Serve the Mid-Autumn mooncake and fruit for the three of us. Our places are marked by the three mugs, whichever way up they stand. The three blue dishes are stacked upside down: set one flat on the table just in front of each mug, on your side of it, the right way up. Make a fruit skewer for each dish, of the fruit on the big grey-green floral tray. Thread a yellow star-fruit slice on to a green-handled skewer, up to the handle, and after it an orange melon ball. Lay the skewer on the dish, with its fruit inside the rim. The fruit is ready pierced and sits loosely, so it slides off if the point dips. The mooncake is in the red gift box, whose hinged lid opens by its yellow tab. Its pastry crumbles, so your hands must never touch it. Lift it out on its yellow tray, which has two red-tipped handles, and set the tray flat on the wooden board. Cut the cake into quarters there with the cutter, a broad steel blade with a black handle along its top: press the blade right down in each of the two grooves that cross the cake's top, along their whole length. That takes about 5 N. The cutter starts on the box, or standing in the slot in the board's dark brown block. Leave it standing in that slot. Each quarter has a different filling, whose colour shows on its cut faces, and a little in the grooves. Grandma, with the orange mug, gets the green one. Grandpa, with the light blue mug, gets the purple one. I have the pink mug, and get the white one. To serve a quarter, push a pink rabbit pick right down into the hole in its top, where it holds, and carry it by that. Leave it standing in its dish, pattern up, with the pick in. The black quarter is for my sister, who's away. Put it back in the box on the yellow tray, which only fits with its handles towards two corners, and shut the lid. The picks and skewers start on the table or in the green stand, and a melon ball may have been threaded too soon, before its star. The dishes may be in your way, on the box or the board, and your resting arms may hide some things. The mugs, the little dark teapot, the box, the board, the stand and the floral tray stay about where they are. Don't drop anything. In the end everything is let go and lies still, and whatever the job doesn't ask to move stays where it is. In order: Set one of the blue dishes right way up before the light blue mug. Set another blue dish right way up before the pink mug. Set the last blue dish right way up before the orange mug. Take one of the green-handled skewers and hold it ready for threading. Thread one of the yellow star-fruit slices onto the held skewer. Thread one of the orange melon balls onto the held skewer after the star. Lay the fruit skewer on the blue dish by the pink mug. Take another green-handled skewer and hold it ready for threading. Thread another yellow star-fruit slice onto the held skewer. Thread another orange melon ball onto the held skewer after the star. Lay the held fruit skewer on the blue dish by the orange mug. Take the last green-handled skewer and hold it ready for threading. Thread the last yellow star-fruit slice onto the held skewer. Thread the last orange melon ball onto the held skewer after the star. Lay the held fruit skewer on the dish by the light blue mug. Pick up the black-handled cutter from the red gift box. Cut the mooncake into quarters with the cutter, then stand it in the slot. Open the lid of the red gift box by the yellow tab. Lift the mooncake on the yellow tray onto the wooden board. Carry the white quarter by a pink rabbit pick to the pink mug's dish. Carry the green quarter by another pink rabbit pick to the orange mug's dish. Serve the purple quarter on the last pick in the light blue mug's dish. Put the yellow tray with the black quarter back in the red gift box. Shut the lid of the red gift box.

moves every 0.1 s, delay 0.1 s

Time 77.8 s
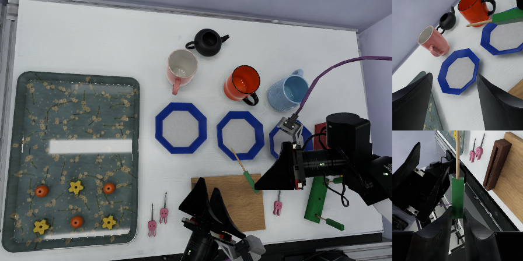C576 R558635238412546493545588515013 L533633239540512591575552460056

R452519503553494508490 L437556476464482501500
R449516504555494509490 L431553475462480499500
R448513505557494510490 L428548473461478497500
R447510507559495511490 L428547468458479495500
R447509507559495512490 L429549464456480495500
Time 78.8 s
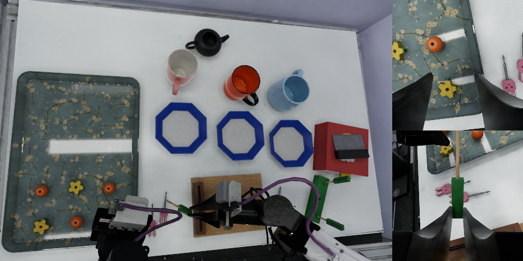C576 R524656223404526506513528595013 L484657224503575566598509485056

R471498509536500510490 L478519474477498493500
R482495511526502508490 L491515480483503495500
R489493512518504506490 L500511484489506497500
R494492512511505505490 L506506489494508498500
R496495511508505503490 L507503492496507499500
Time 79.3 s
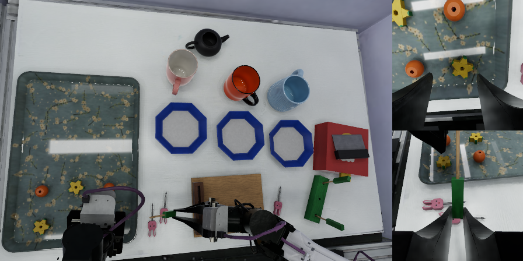C576 R517655223402517507508502600013 L477661219503585553600501492056

R497498508505504502490 L505503494496506499500
R497500507504504502490 L505502495497505499500
R497501506503503501490 L504502496497504500500
R498502504 L502502497498503500500
R499501503 L501501498
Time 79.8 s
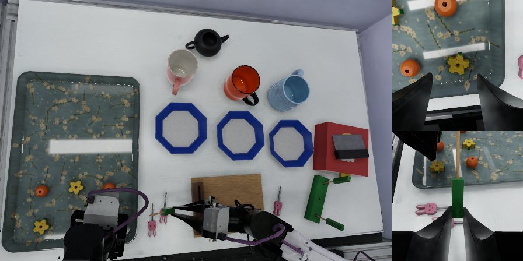C576 R516655225402515511511498599013 L478662218507586550599500487056

R499498501
hold
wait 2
L500504501505496500500
L500508502509493499500
L500514502514490499500
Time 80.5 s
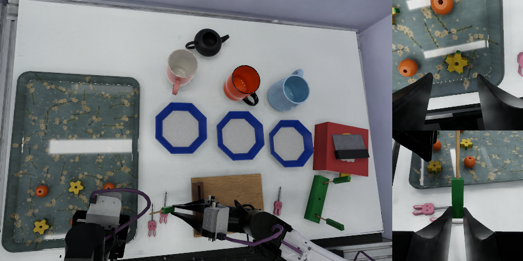C576 R516655225402514512512498599013 L479662217508586551599500485056

L499519502516486498500
L498521505513487498500
L496521507509488499500
L495521508505490499500
L496520507505493500500
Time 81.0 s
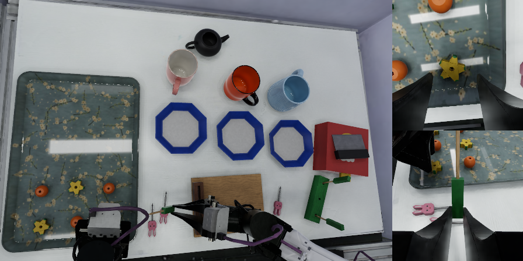C576 R516655225402514512512497599013 L479669216504579561600500493056

L498513507505495499500
L498507507505496499500
L498503507504496499500
L498503506504496500500
L498504504503496500500
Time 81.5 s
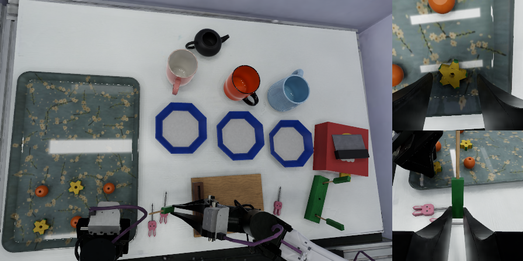C576 R516655225402514512512497599013 L479671217504578563600500494056

L498505504502496500500
L498504503502497500500
L499502502
hold
hold
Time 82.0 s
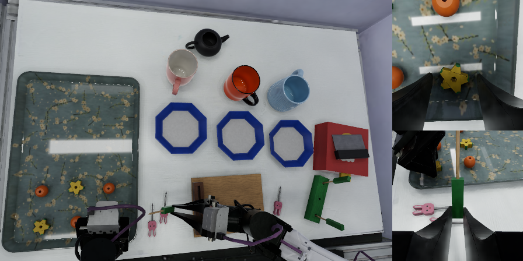C576 R516655225402515512512498599013 L479673218502576565600500498056

hold
hold
hold
L500501499499500500467
L500500499499500500467
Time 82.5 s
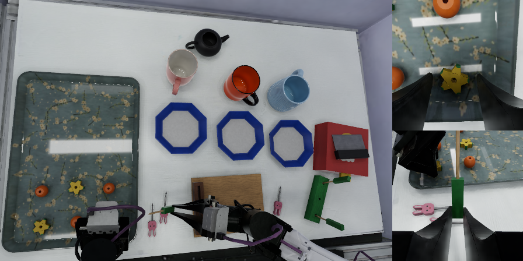C576 R516655225402515512512498599013 L479672218501576565600500498047

L500500499499500500476
L500500499499500500489
L500500499499500500489
L500500499499500500489
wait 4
L500488500
L500477499
L500461498495501495490
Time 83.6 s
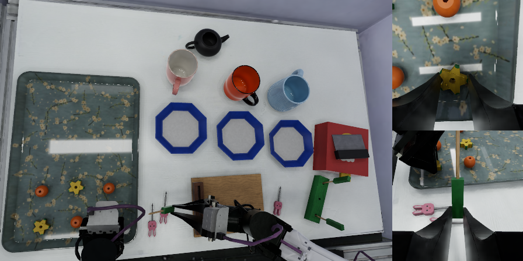C576 R516655225402515512512498599013 L478671218501577564600500498034

L500451498491502490490
L500456494483504483490
L503466488477509478490
L512470482472515470490
L519465480471518464490
